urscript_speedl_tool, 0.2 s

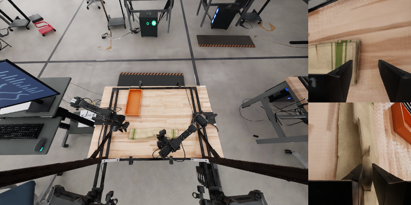R 18 974 108, -63 61 48, -2 -63 78, 12. L -297 962 152, 34 76 -55, -92 40 -1, 35. Camera 1029, -1 91 42, 100 2 0

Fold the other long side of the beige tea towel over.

speedl(in_tool([-0.001, -0.001, 0.001, -0.01, 0.02, 0.02]), a=5) # right
rq_move(139) # right
speedl(in_tool([-0.001, -0.012, 0.010, 0.00, 0.01, 0.02]), a=5) # left
rq_move(139) # left
